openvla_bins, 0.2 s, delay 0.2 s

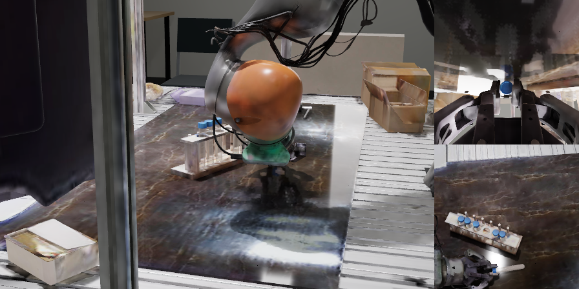R 132 34 1390, 16 31 94, -98 -5 19, 18. Camera 434, 0 -96 -28

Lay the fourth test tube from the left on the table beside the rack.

129 127 128 128 128 128 0
